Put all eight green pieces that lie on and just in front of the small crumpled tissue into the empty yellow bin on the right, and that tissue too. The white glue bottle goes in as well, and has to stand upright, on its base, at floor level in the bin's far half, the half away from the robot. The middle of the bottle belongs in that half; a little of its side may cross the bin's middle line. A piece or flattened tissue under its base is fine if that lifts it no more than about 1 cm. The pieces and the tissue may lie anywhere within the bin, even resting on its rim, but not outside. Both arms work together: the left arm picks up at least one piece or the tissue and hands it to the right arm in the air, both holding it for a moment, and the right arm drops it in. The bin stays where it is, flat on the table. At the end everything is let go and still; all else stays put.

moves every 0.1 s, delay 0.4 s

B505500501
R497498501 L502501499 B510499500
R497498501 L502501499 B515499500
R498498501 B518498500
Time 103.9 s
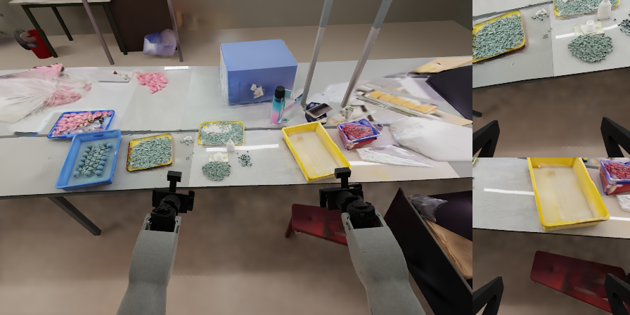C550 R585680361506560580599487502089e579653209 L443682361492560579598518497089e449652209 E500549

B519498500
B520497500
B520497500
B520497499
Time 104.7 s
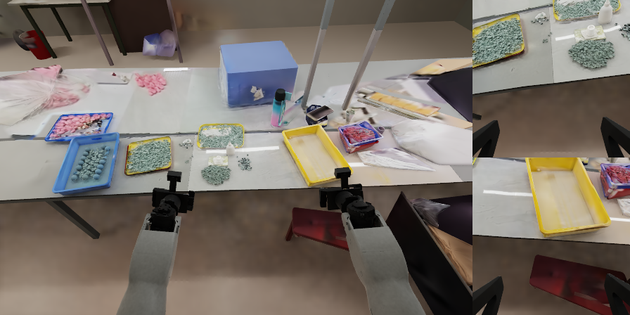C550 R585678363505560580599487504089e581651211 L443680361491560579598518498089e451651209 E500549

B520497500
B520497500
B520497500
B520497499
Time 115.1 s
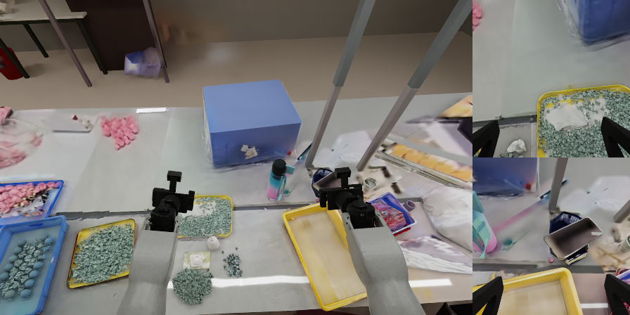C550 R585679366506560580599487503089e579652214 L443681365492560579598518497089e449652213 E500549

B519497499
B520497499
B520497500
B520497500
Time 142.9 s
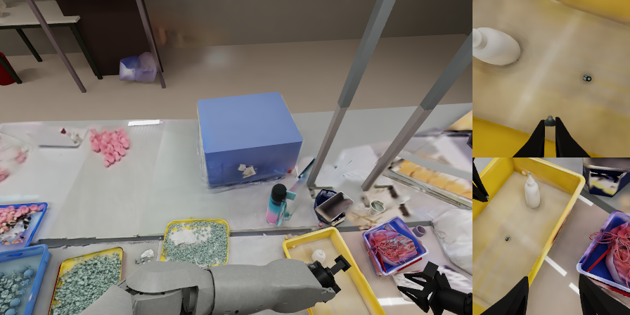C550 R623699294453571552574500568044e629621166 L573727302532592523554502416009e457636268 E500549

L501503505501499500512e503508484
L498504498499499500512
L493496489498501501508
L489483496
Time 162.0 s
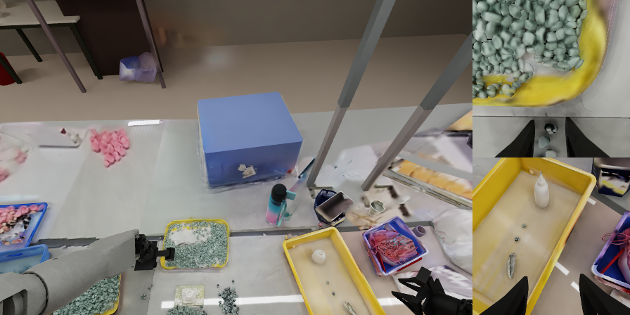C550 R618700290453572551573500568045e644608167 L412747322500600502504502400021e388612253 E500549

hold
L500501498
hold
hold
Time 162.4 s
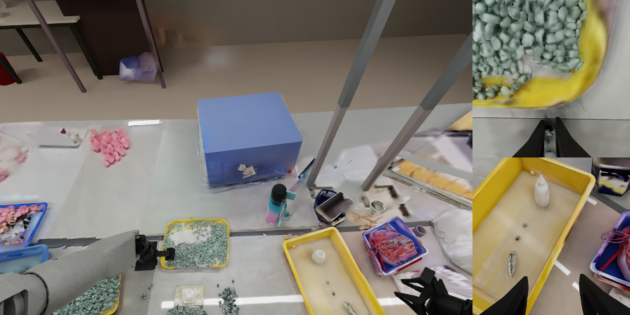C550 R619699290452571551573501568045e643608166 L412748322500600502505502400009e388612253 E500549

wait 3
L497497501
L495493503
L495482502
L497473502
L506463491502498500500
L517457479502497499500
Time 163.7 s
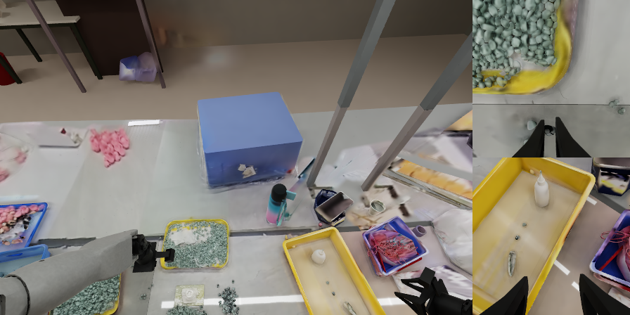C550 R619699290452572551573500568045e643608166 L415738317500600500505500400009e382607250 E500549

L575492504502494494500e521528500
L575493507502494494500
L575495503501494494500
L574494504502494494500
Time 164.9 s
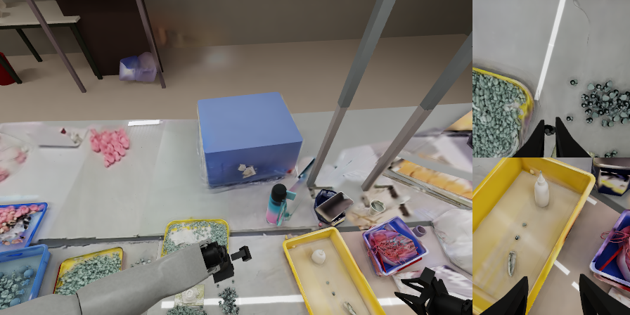C550 R619699290452572551573500568045e643608166 L490726311517598510531504405009e402627247 E500549

L569490493503494495500e539510516
L568488495503494495500
L570490489503495495500
L572494479501495495500
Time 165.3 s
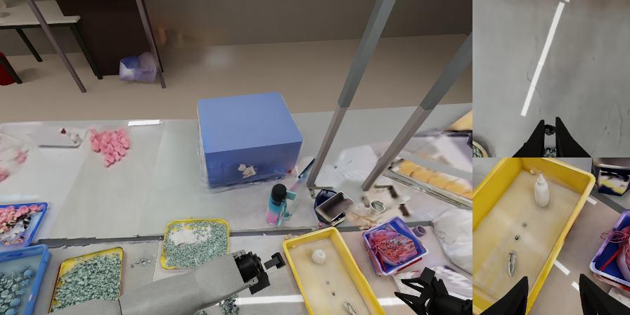C550 R619699290452572551573500568045e643608166 L519727302522597511539501408009e418636248 E500549

L572501470500494495500
L571502472500493494500
L563518479500495495500e553508493
L555534484500498497500e553501505
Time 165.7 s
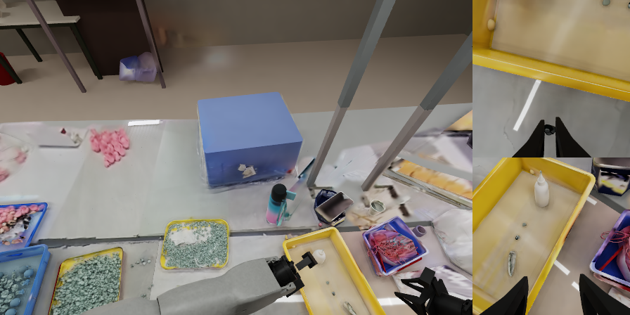C550 R619699290452572551573500568045e643608166 L545723301527594519548504412009e435642249 E500549

L533536498
L518529511
L507519511
L503511508
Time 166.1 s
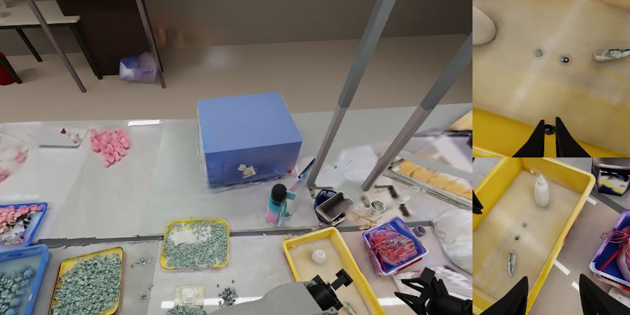C550 R619699290452572551573500568045e643608166 L572730287532593519554499416009e456648242 E500549

L501503505501500500511
L500499505501500500511e500496510
L496486507501500500508e489497512
L490474511
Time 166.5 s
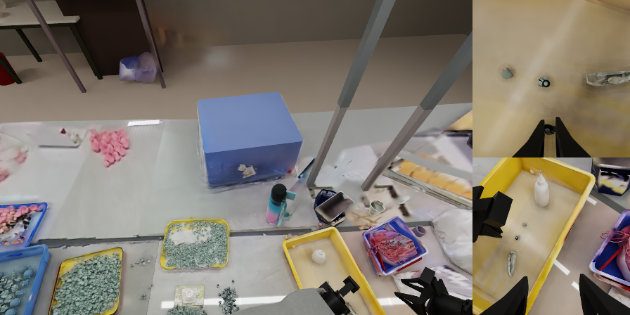C550 R616701286453572552574500567045e638610162 L577744285531593520553500415009e465649242 E500549

L475458516
L459453516
L438467518500502503508
L426483520499505506508e432480529
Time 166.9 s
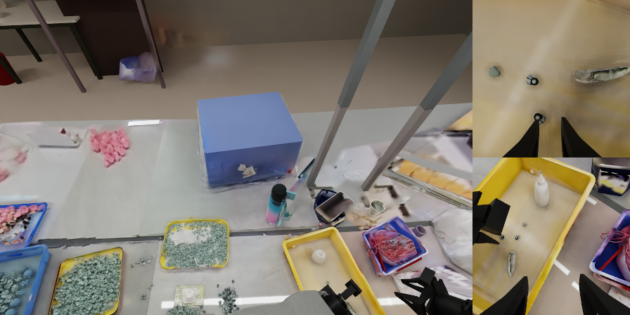C550 R616701286453572552574500567045e638610162 L578742283532593519552499415019e463649244 E500549

L417496523499506507505e430472536
L414497528501507506500e431467535
L412498532501506506500e433464530
L411498530501506506500e436462526
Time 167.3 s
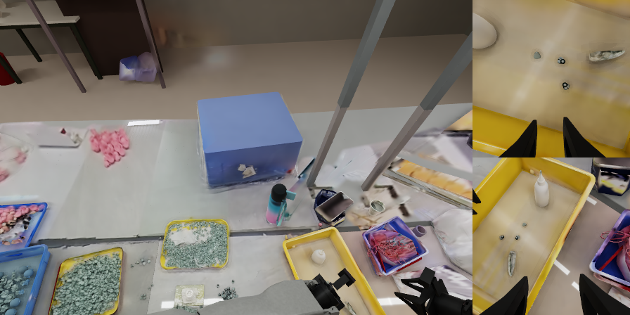C550 R616701286453572552574500567045e638610162 L564726286532593518550499414024e446647247 E500549

L411499528501506506500e439460520
L412499528501506506500e443460515
L414498528501506506500e448461510
L417497528501505506500
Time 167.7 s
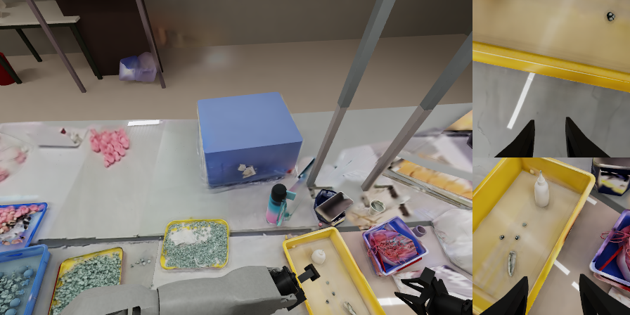C550 R616701286453572552574500567045e638610162 L536727291526596513542500409027e424637258 E500549

L422497526501505505500
L424497525500505505500
L425496525500505505500e465476488
L425495527501505505500e468481481
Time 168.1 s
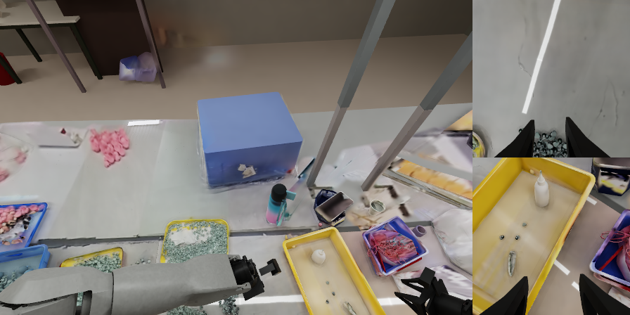C550 R616701286453572552574500567045e638610162 L505728298520597509532502405027e404624263 E500549

L422500520501504505500
L420505507497505506500
L422501516499505506500e476483483
L425495528502505506500e480488481
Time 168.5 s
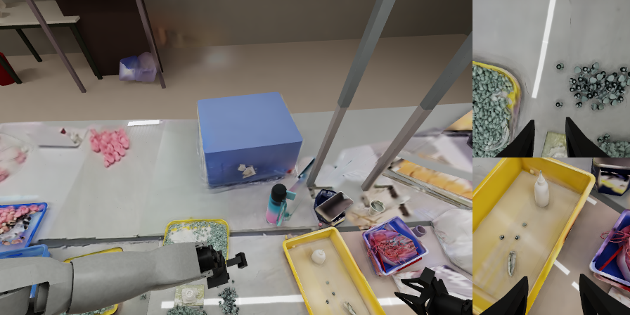C550 R616701286453572552574500567045e638610162 L478727307516599507522503403027e390612263 E500549

L425500525502505505500
L424508509497505505500
L424510512499503505500e490497485
L427508520501502503500e494502484
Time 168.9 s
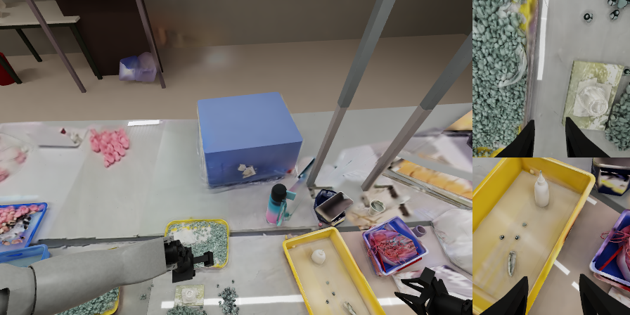C550 R616701286453572552574500567045e638610162 L448729311509600503513502401027e380605257 E500549

L428512520501502502500
L426520506498502504500
L446516503499501503500
L465510507e505509497
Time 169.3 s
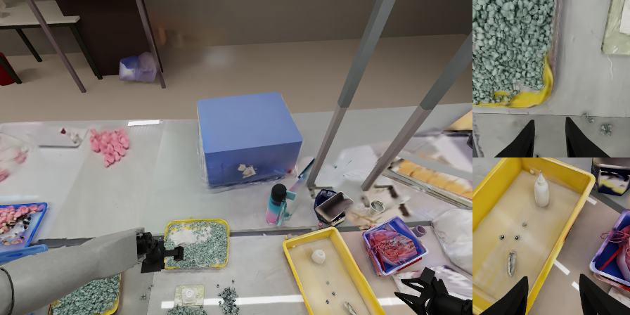C550 R616701286453572552574500567045e638610162 L421732318504600501506501400027e376602253 E500549

L488506508e506510498
L497507503
L499507499
L498506501
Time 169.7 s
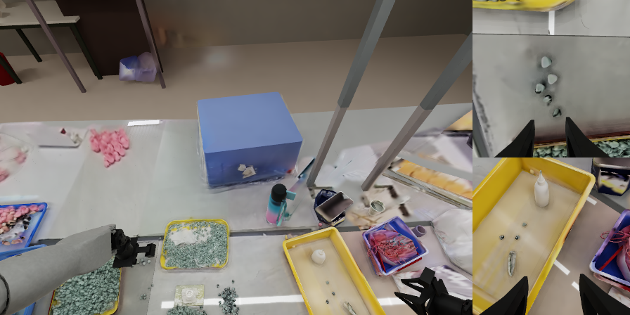C550 R616701286453572552574500567045e638610162 L395738321499600501504501400027e375603251 E500549

L497505503
L498504503
L500505502
L500506502
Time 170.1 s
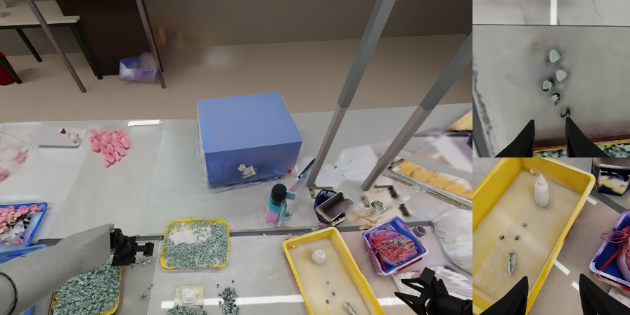C550 R619699290452572551573500568045e643608166 L394739324500600501505501400027e381605251 E500549

L500506502
L501506502
L501503502
L501500502
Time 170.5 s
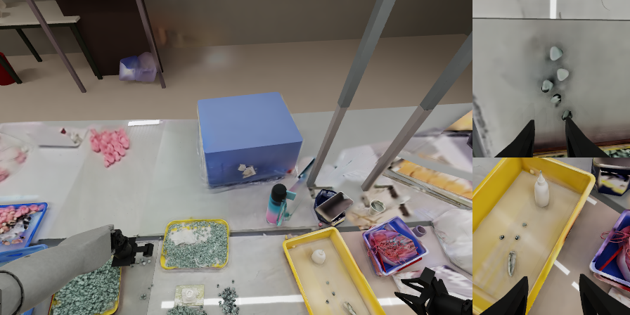C550 R619699290452572551573500568045e643608166 L393742324500600501505501400027e382606251 E500549

L500498503
L499497503
L499498503
L499498503
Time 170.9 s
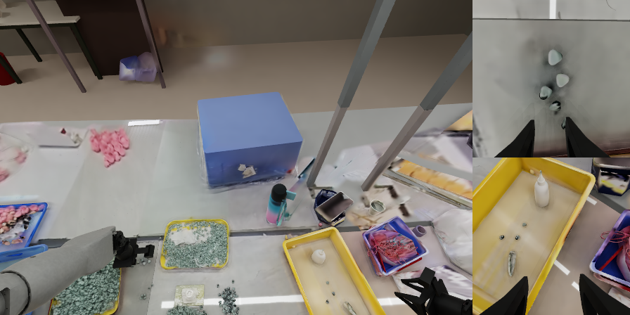C550 R619699290452572551573500568045e643608166 L393744323500600501505501400027e384608252 E500549

L500498503
L499498502
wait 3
L498494495500495500500
L496488490500489500500
L492489488500488501500
L488495486499489501500
L492502489499494501500
L497506493
L499506497
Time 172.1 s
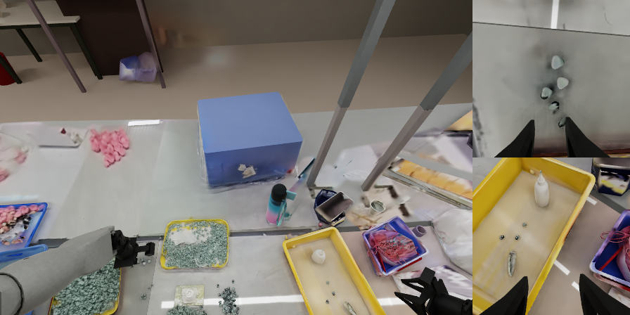C550 R619699290452572551573500568045e643608166 L394741323501600502514502401027e382606250 E500549

L502507499
L502507499
L501507499
L500504499
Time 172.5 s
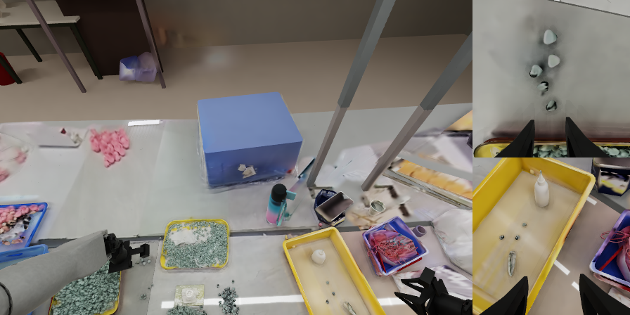C550 R619699290452572551573500568045e643608166 L390741319500600501522501402027e380606248 E500549

L501502499
hold
hold
hold
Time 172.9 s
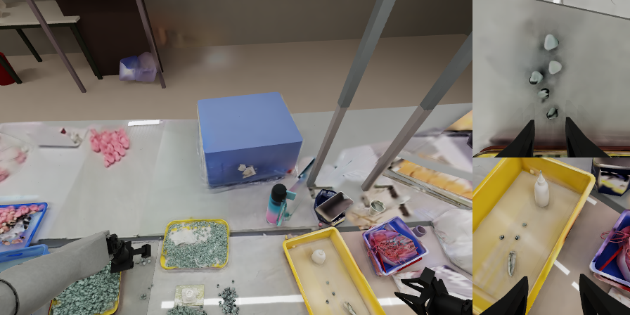C550 R619699290452572551573500568045e643608166 L391743320500600501522501402027e381607248 E500549

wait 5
L500502500
L499504499
L500504499
L500504499
L500504500
L500504500
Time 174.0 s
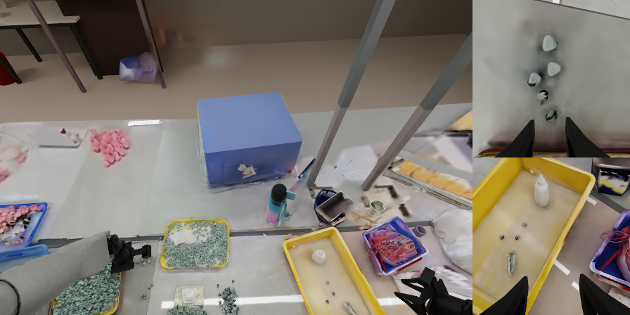C550 R619699290452572551573500568045e643608166 L391744320499600501522501402027e382608248 E500549

L501504500
L500503500
L500503500
L500503500
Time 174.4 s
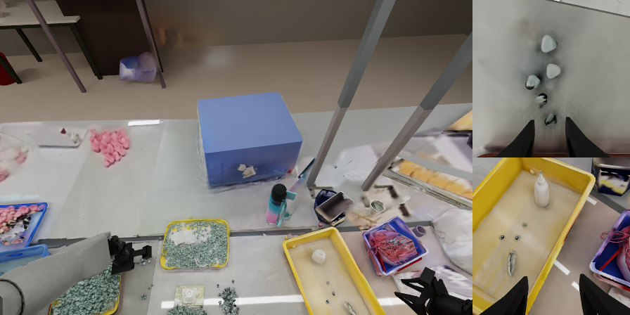C550 R619699290452572551573500568045e643608166 L391746319499600501522501402027e383609249 E500549

L500502500
L500502500
L500502499500500500480
L500503497500500500480
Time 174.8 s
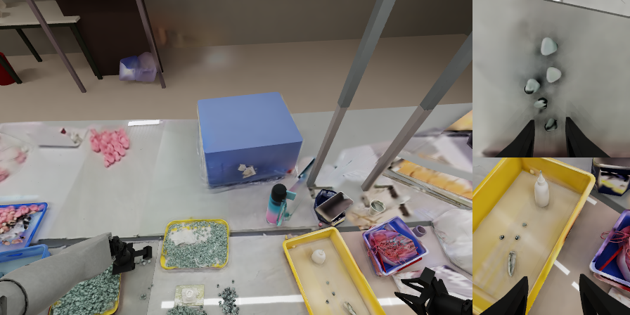C550 R619699290452572551573500568045e643608166 L391747319499600501522501402027e384610249 E500549

L500502500501500500491
L501502497
L501502497
L501502497
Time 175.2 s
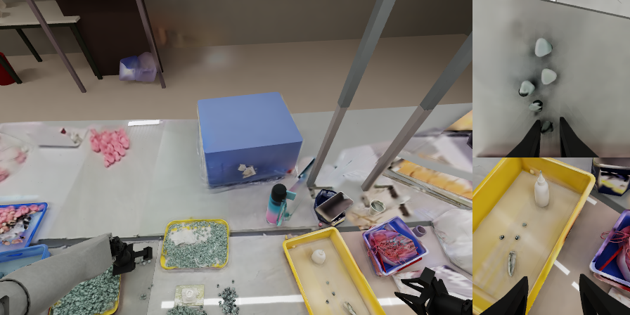C550 R619699290452572551573500568045e643608166 L391748319500600501522501402013e384610249 E500549

L501502497
L501502497
L501502497
L501502497
L501502497
L501502497
L500502497
L501502497
L501502497
L498498499
L496494501
L495483501
L497473502
L512465495
L528461492502498500500
L549470483
L558481479501499498500
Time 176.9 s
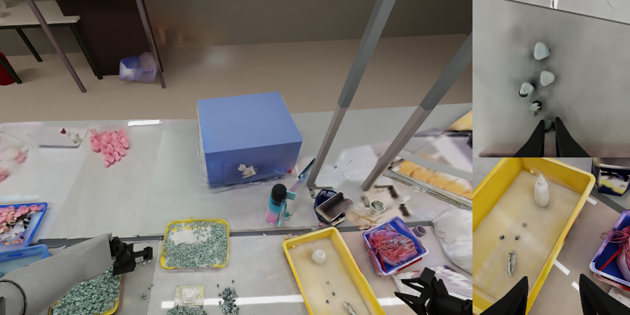C550 R619699290452572551573500568045e643608166 L392746318501600500521500402009e382608248 E500549

L567489478500499497500
L569492478e505512492
L569492490501498497500e511518495
L572493498503496495500
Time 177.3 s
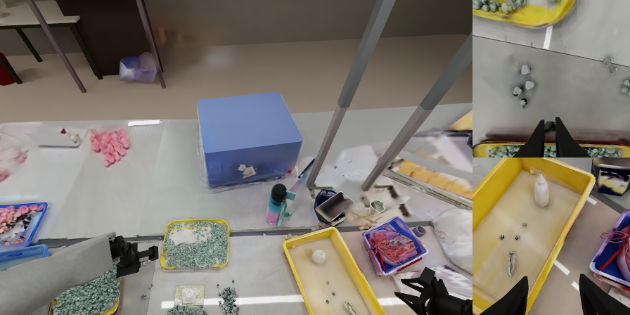C550 R619699290452572551573500568045e643608166 L405733314500600502523502403009e375601243 E500549

L574495501502495494500
L574494505502496494500
L574494506502497494500
L574493505501496494500
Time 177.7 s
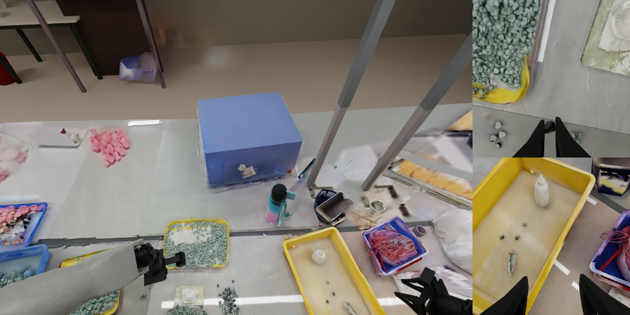C550 R619699290452572551573500568045e643608166 L431730308503600503526502404009e378606241 E500549

L574493504501496495500
L574494503502496495500
L575494499502496494500
L575495496501496494500
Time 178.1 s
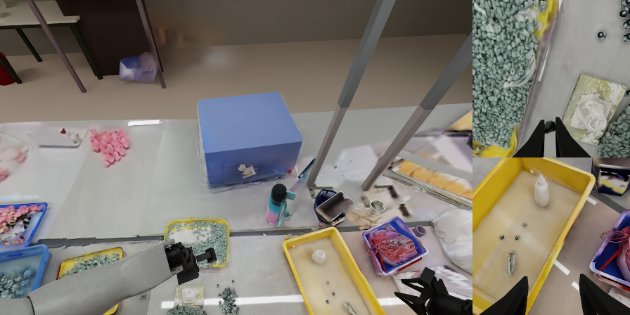C550 R619699290452572551573500568045e643608166 L456729309509599506532503405009e386615244 E500549

L574495492501496495500
L575495491501496495500
L574495488501496494500
L570493491501497495500
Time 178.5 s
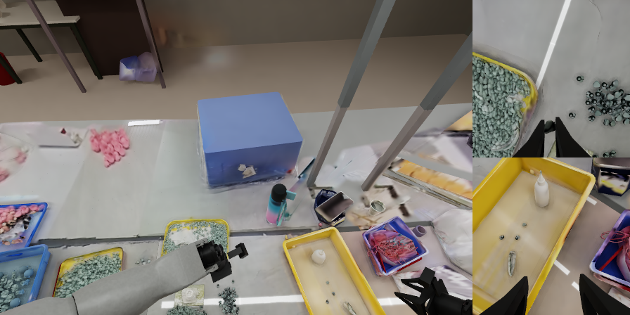C550 R619699290452572551573500568045e643608166 L488726311516598511539504408009e401627246 E500549

L568490498504496496500e541512514
L570491493503497495500
L572492486502497495500
L573495480501496495500
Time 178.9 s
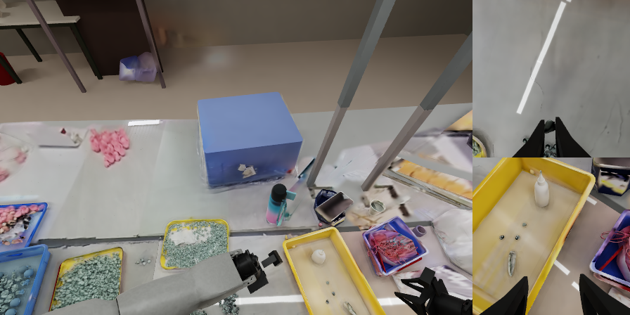C550 R619699290452572551573500568045e643608166 L517726304522597512545501411009e417636248 E500549

L573499476500496494500
L572502476501496493500e553512490
L563519481500497496500e553506499
L554534488
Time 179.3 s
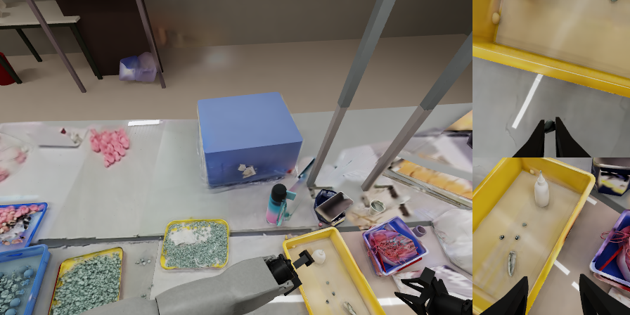C550 R619699290452572551573500568045e643608166 L543723303526595519550504414009e434642249 E500549

L535537500
L524532505
L511520506
L503512506
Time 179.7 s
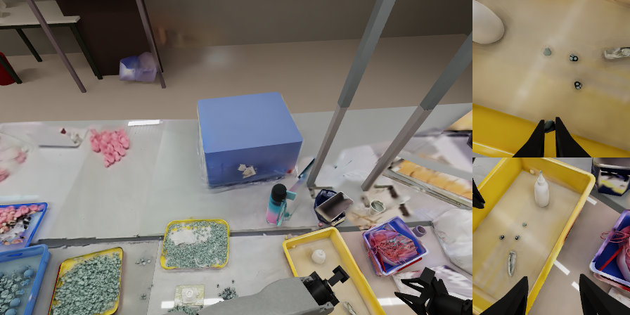C550 R619699290452572551573500568045e643608166 L569730291531593520554500416009e455647245 E500549

L500503506501500499511e501496510
L499499506501500499511e498496512
L494486509501500500508
L490475512
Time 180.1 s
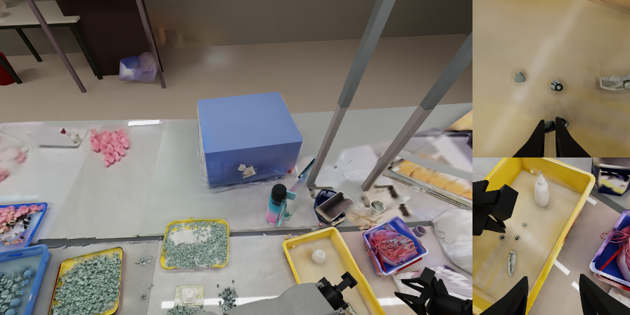C550 R619699290452572551573500568045e643608166 L578742291530593520554500416009e468647245 E500549

L475462512
L461454512
L440467515500499503508
L427483516498499505508e435486517
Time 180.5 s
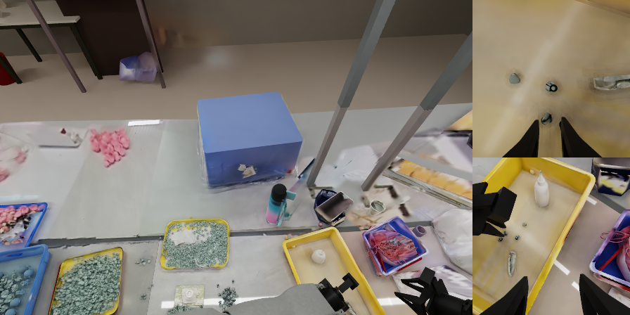C550 R619699290452572551573500568045e643608166 L579739290532593520553500415019e466646247 E500549

L420498517498499506500e435480521
L417500523499500506500
L417500527499499506500
L417501523498499505500e440471516
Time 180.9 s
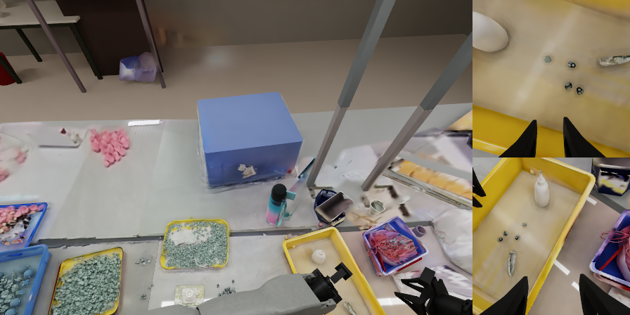C550 R619699290452572551573500568045e643608166 L565723293532593519554499416024e449645248 E500549

L419502519498499505500e443467516
L420500521499500505500
L421498524499499505500
L423498523499499505500
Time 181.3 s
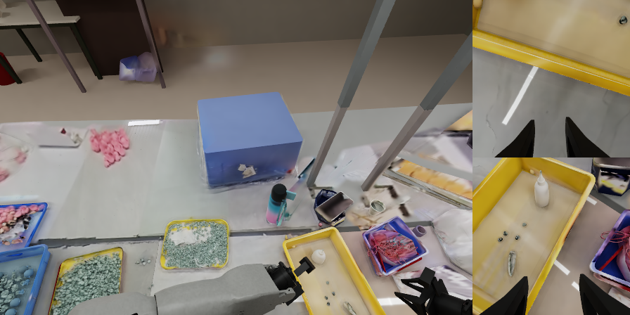C550 R619699290452572551573500568045e643608166 L536725298525596516554500416026e427638253 E500549

L424499522499499505500
L424500519499499505500e461466505
L424499519499499505500e464466502
L424497522499499505500
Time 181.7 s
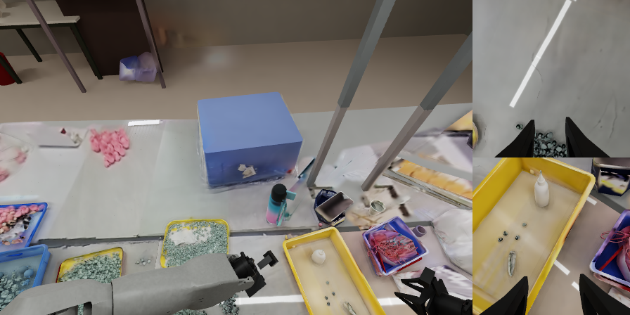C550 R619699290452572551573500568045e643608166 L507726303519598512554500416026e407626257 E500549

L424497524500499505500
L423497523499499505500
L423498520498499505500
L423498520499499505500e479482487
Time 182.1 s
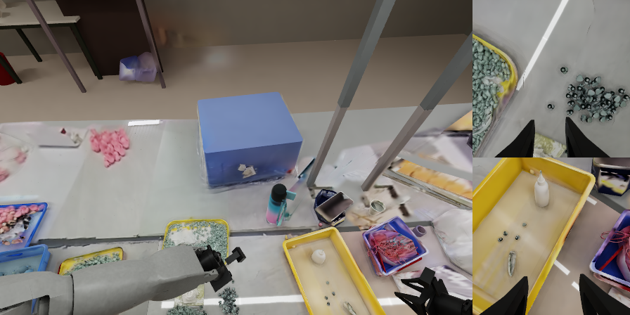C550 R619699290452572551573500568045e643608166 L480727306513599507553499415026e393615257 E500549

L425500521500499505500e483488485
L425506515499498505500
L425514505497499504500
L427513511
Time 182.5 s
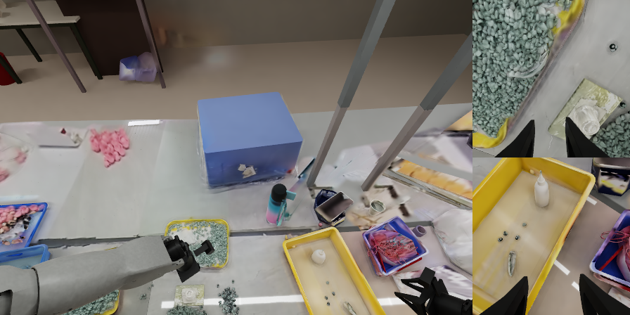C550 R619699290452572551573500568045e643608166 L452728312507600504553499415026e384605256 E500549

L430510518500499502500e496501491
L432510519500498503500e500506491
L450511511
L467515494
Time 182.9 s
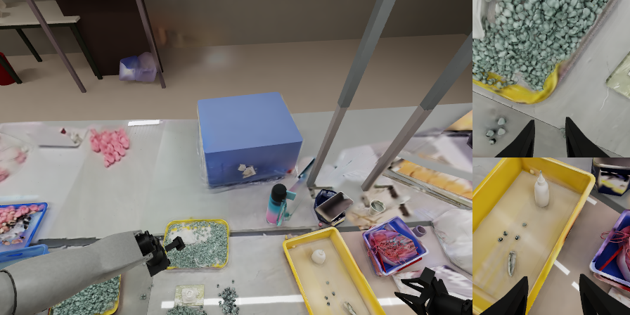C550 R619699290452572551573500568045e643608166 L424733315503600501553499415026e379601252 E500549

L488510496
L496505503
L498503505
L498504504
